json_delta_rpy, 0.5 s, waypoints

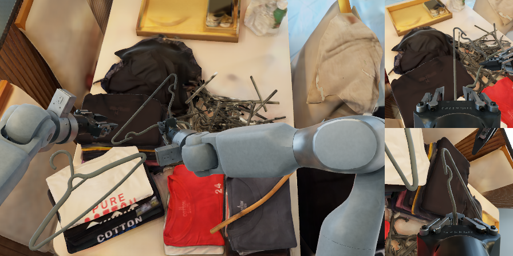R 616 -41 252, 71 25 -66, 69 -3 73, 9. L 629 92 315, 37 -49 -79, -77 -63 3, 40. Camera 98 -4 1227, 44 -12 -89, -26 -97 0

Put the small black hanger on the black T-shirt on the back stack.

{"right": {"position": {"x": 0.3, "y": -0.3, "z": 0.8}, "rotation": {"roll": 0.0, "pitch": 0.0, "yaw": -0.1}, "grip": 0.00}, "left": {"position": {"x": -1.6, "y": -8.8, "z": -5.8}, "rotation": {"roll": -0.9, "pitch": 0.7, "yaw": -0.2}, "grip": 0.38}}
